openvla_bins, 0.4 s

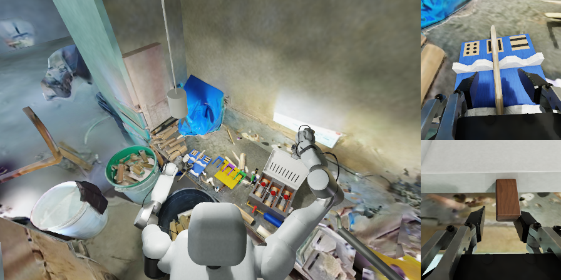R 608 90 1244, 28 29 92, -82 -44 38, 40. L -165 184 1499, 37 -6 93, 83 46 -31, 57. Camera 1335, 1 -67 -74

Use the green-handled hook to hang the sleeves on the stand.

128 128 127 127 128 128 112 128 128 128 128 128 128 141
